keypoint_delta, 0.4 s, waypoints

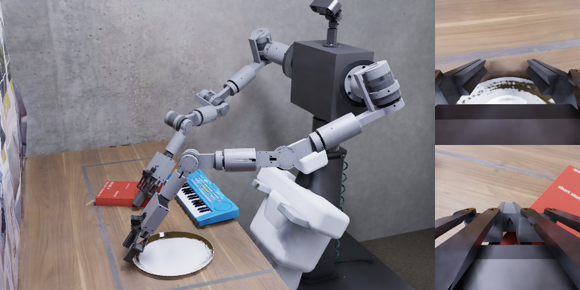R -303 844 1686, -53 73 -43, -63 0 78, 0. L -284 843 1336, -57 81 -12, -21 0 98, 67. Camera 878, 0 34 94, 100 0 0

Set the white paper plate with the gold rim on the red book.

R505495525499510518503510520 L498516502499500505500500496
